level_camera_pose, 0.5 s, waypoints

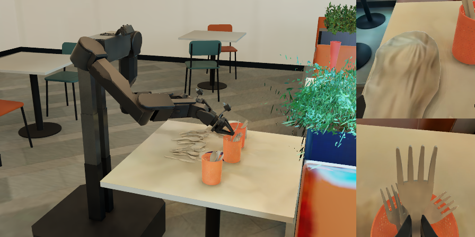R 247 696 1712, 82 54 -19, -22 -1 -98, 7. L 162 716 2045, 88 38 -28, -31 2 -95, 99. Camera 833, 0 34 94, 100 0 0
R562674678582554481478499402007 L540679761588538472469502405099

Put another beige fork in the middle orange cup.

R561676679581556482478500402002
